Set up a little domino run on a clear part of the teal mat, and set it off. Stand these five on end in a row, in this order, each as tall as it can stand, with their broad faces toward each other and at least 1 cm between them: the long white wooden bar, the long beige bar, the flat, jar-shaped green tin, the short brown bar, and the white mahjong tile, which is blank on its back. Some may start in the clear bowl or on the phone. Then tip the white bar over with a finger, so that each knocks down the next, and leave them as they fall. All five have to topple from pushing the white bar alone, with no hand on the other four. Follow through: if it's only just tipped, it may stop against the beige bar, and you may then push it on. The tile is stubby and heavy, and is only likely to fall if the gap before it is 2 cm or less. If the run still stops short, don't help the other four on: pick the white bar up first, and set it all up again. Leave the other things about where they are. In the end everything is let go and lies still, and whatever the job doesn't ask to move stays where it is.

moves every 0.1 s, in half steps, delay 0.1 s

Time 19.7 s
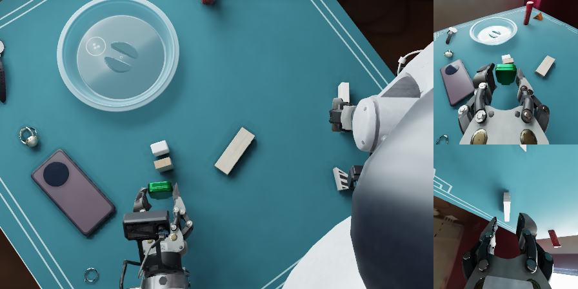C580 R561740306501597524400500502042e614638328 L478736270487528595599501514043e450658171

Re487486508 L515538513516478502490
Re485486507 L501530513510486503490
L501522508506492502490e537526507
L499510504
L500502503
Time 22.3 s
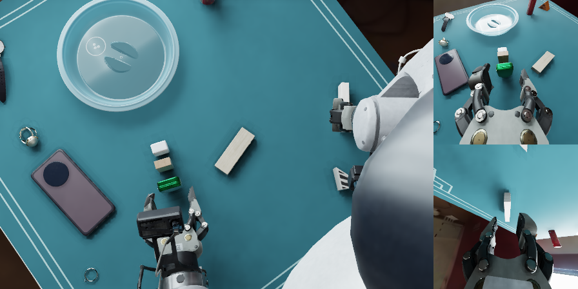C580 R562740306501597524400500502042e612637329 L482738268488545589599500514058e450658172

L498470540436536500500
L505470548435538505500
L528478553435540507500
L540482561437538511500
L559494562438538517500
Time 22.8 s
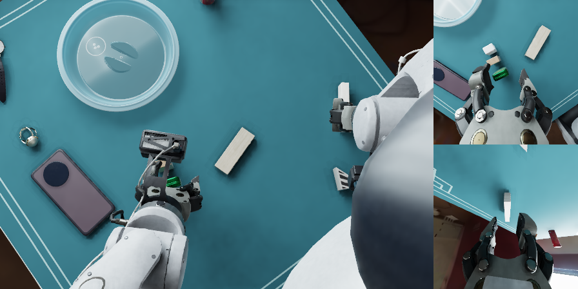C580 R562740306501597524400500502042e612637329 L486735276510588546598498482058e440646190

L570504563440538521500
L589512565444536523500e607518699
L595520564446534527500e653514690
L590526553455528524500
L570528543464524523500
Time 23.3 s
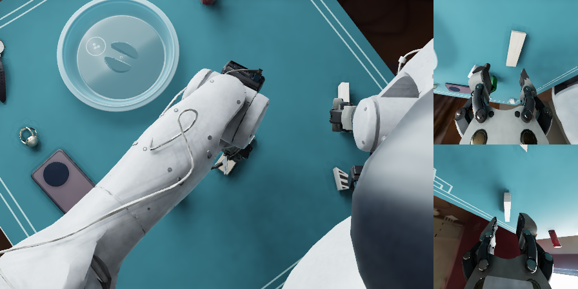C580 R562740306501597524400500502042e612637329 L506738290497600492588498452058e461649235

L538528523477514515500
L523522512490504507500
L503514500495500504500e527490514
L502504497e507488510
L493498503
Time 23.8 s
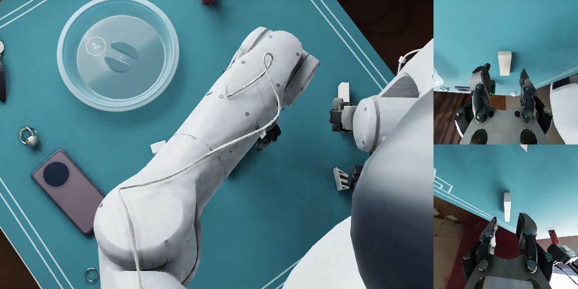C580 R562740306501597524400500502042e612637329 L514744294488597478583498445058e484649249

L496500502
hold
hold
hold
L500510500
L500522500500502503500
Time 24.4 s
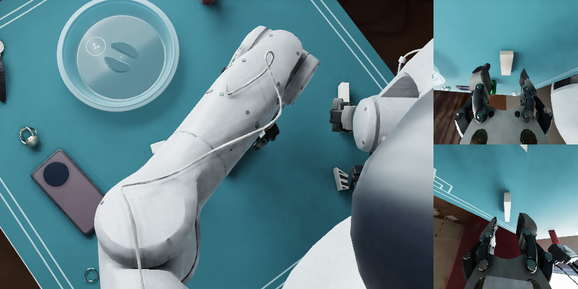C580 R562740306501597524400500502042e612637329 L514744295487597478583499444058e484648250

L501538496499504502500
L504548495500504500500
L501538496
L502524494
L501510498499502502460
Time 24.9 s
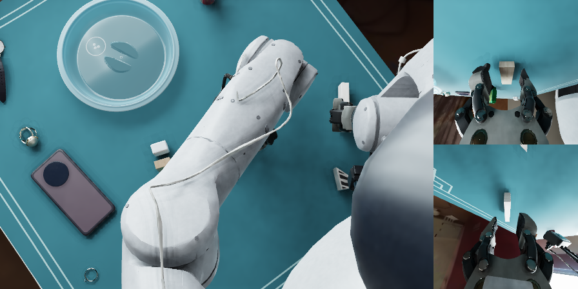C580 R562740306501597524400500502042e612637329 L514752294486597479582500443058e490651249

L501504498499502502460
L501500498500500500460
L500502497498500499472
L498502499498500499472
L498502499500498500472
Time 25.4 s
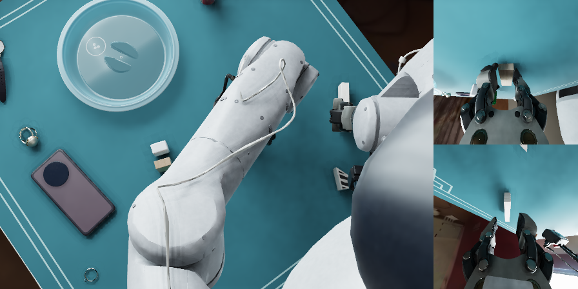C580 R562740306501597524400500502042e612637329 L514753294485597479581500442029e490652249

L500492497503498500490
L500484497505498496490
L492470494515492489490
L485460487525486483490e374468473
L470456470536478477490e341470434
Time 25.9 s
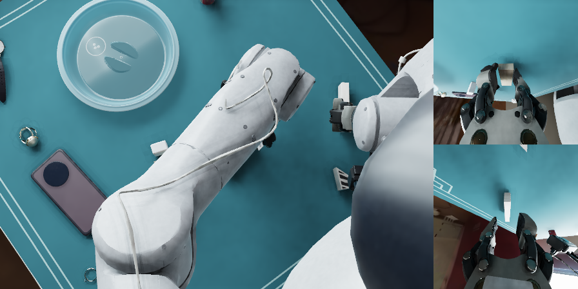C580 R562740306501597524400500502042e612637329 L514749293491599486584500446029e479651245

L461456459546474474490
L454464444554468473490
L457468439559464474490
L458472428558464478490
L456472428557462482490
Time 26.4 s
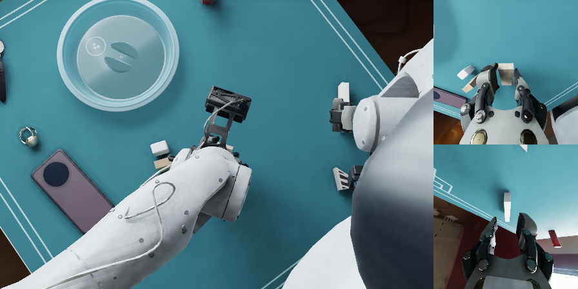C580 R562740306501597524400500502042e612637329 L503740284509593535596501472029e446648214

L457474427559462486490
L455478425560460492490e515522326
L456480424558462498490e537526347
L455482423557460500490
L460498436549464504490
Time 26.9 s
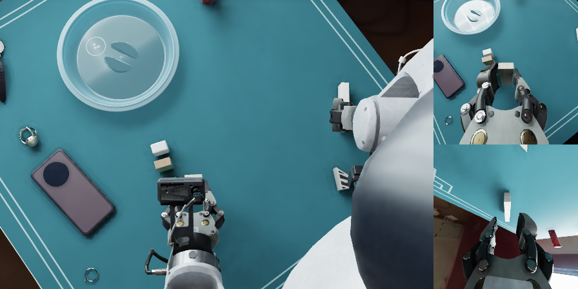C580 R562740306501597524400500502042e612637329 L491731269494556583600501507029e445653175

L462512450544468507490
L476524475532478506490
L484536491519484504490e560546482
L489528505510490503490e546534491
L495522504506494502490
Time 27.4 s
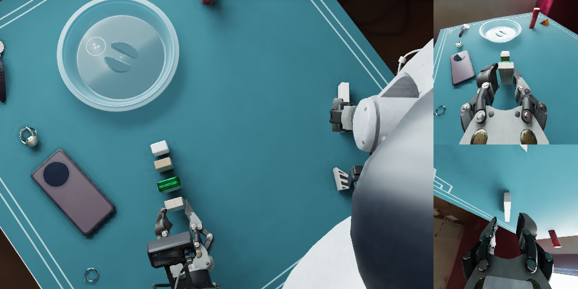C580 R562740306501597524400500502042e612637329 L484734262473527592596500528029e459663163

L499510504
L500504503
hold
hold
R500512500 L498502499
R500522500 L498506496498502499490
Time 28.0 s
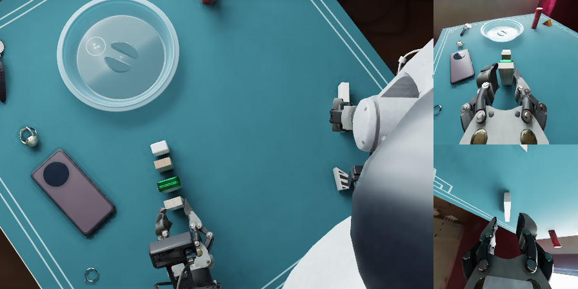C580 R561740306500597524400500502042e612637329 L484736262472525593596500529029e462665163

R503538500 L499506494
R503550500 L498504496
R503540500 L500502497500500500527
R503524500 L500502497500500500527
R501510498498500499460 L501494491500500500523
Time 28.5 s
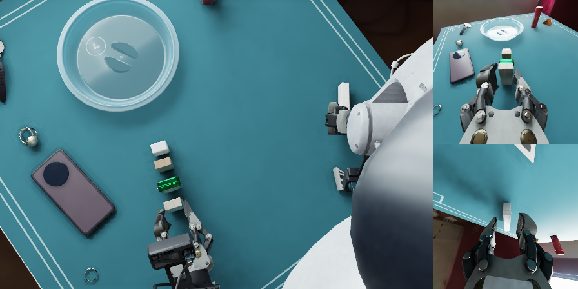C580 R561748306500597524400500502042e609641328 L483737261472525593596500529040e462664162

R503506500498500499460 L505488486500500500506e505492479
R502502501500500500471 L495478466498500499500e494474464
R502500501500500500486 L480472449495498496500
R502492501497500500486 L456466428490500497500
R500484500494502501486 L440462417488500496500
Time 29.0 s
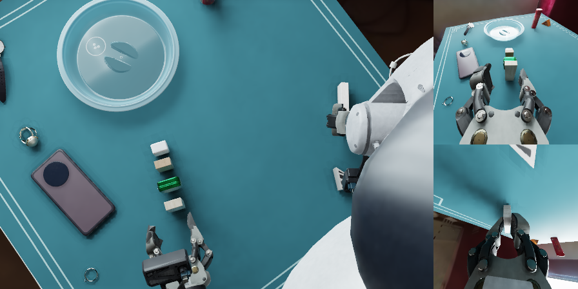C580 R561749305500597523400500502014e609641328 L481732254473528592596499529055e459658156

R487464491484510501490 L430470417487500498500
R474450481477516501490 L432476426488500499500e468412462
R442434468466526505490 L447482447491500499500e482434474
R424428452457534508490 L464490464493500500500
R402428444454540516490 L485496484
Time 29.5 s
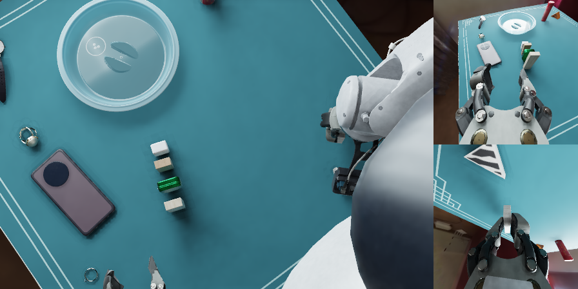C580 R555739298502600500402502517014e611636330 L467725237474536589596499528055e451639147

R399436439451544519490 L494498495
R395452436452546522490
R395466434452548525490
R398484426453546530490
R399496422454546533490e510570473
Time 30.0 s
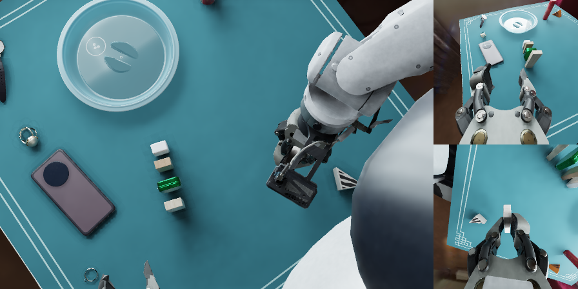C580 R530727281474588461416500555014e611638329 L466725236474537589596500528055e450637147

R403506419457546535490e510586463
R402510417457548538490
R405512413462546542490
R406516415465544544490
R421524425471536540490
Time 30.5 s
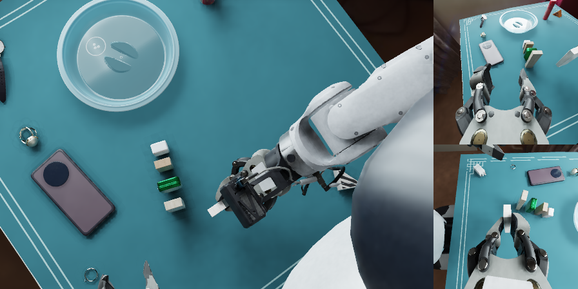C580 R503728262427553457448498585014e611657319 L465725236474537589596500528055e450637147

R435534440479532536490e477596409
R456540468487526525490e483572421
R475544484488518516490
R487534501495510511490
R495524504499506504490
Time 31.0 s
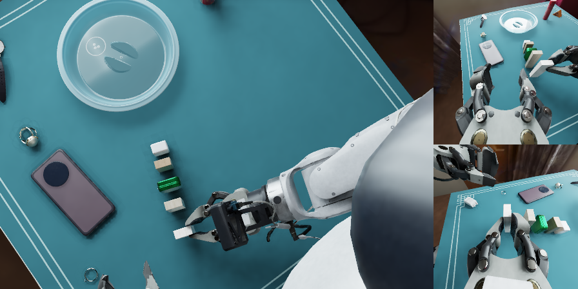C580 R490736253408525470469501595014e606675303 L465725236474537589596500528055e450637147

R498510503
hold
hold
hold
R497504500
R497508500
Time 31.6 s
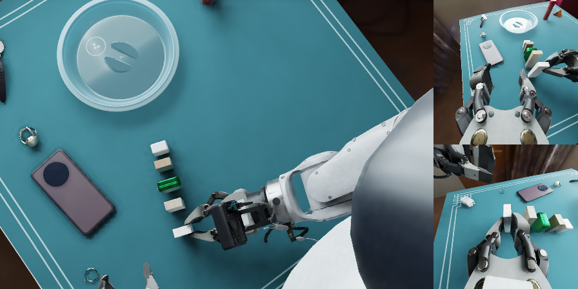C580 R489738253407524471471501596014e605676301 L465725236474537589596500528055e450637147

R498508499
R500506497498498499490
R500502497498498499518
R500500500500500500518
R508492503500500500515
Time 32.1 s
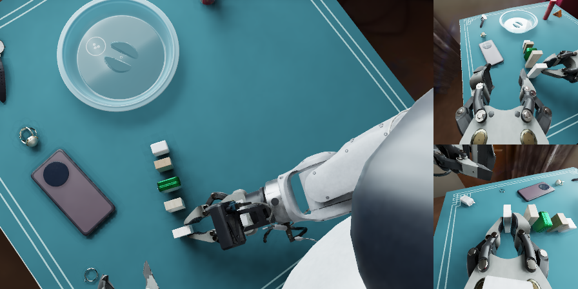C580 R489739253407524471470501595022e605676301 L465725236474537589596500528055e450637147

R515484506
R542468521503500492500 L513504502503498500460
R565454533507500483500 L525508506504498501460
R581442544510500470500 L555518516509500501460
R586438552513500462500 L578524522510500503477
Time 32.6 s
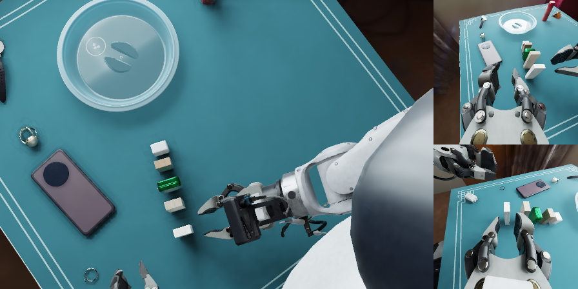C580 R499732256410533472470501595031e613670306 L469726237473535590596500529016e452641147

R564444544511500471500 L592538527512500501492
R541460532507500480500e541460518 L591544531512500501500
R521482515503500490500e522484504 L567544527509500501500
R507492507 L545540523506500502500e555552510
R504502501 L519530514e538530503
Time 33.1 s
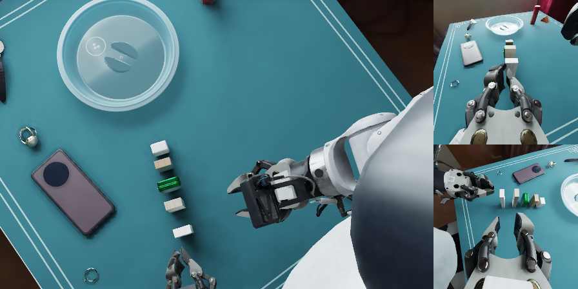C580 R510722264418552474470501596031e624659314 L487735244472526593596499529000e464659150

L504522508
L499512504
L502504504
hold
hold
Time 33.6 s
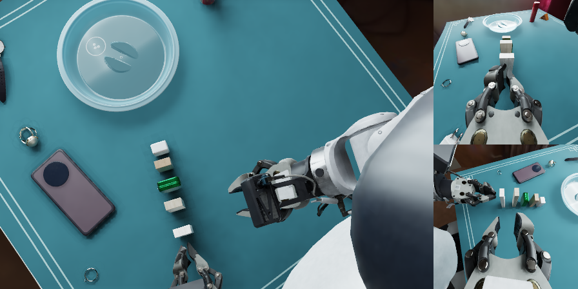C580 R510723264419552474471501596031e624659314 L489739245472525593596500529000e469663151

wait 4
L496500512
L492502524
L486500547
L484500560
L484498555
L489498542
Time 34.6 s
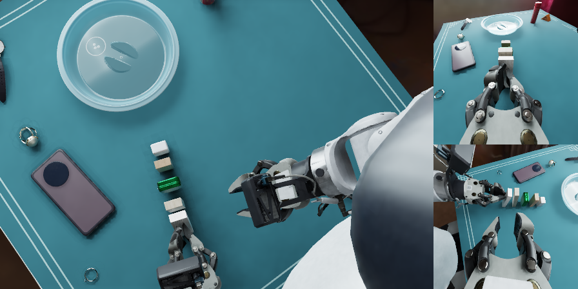C580 R510723264419552474470501596031e624659314 L486739254472525593596500529000e468665155

L497490515
L502480494500502500500e501488481
L508462469491502496500e485462459
L511446451480500493500
L517432446474500491540
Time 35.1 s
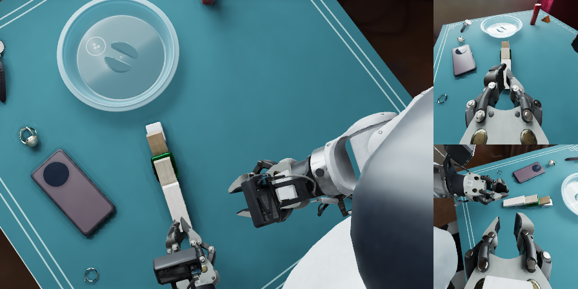C580 R510723264419552474470501596031e624659314 L486734254473530591596500529000e466661153

L521430444471500489540
L519446457477502491540
L514462471483502493521e488456476
L506484485491500496508e501478481
L502494494
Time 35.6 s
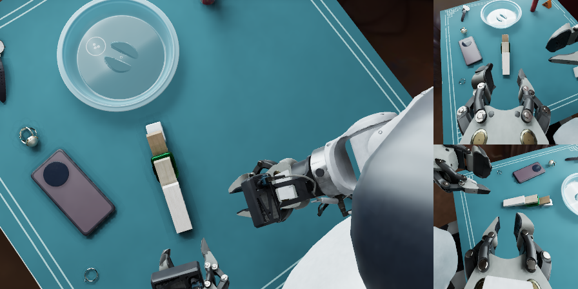C580 R510723264419552474470501596031e624659314 L489721245475549584596499529049e457648146

hold
hold
hold
hold
hold
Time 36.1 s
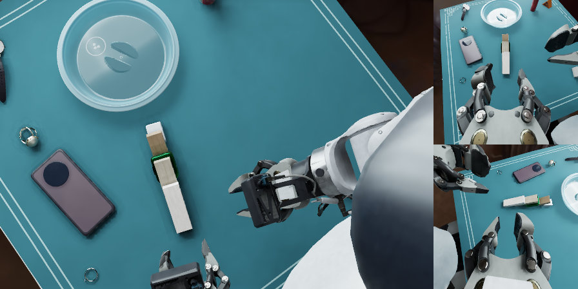C580 R510723264419552474470501596031e624659314 L490721244475549583596499529050e458647145

hold
hold
hold
hold
hold
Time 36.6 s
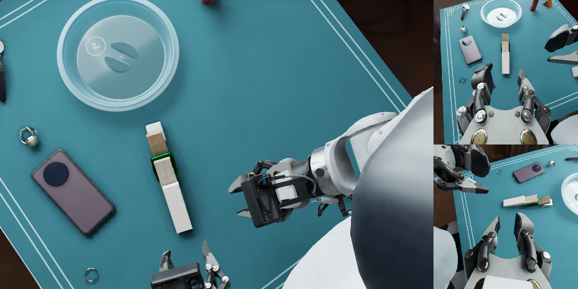C580 R510723264419552474470501596031e624659314 L490721244475549583596499529050e458647145

hold
hold
hold
hold
hold
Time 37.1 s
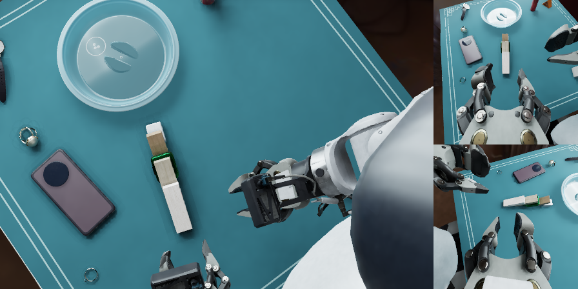C580 R510723264419552474470501596031e624659314 L490721244475549583596499529050e458647145

done
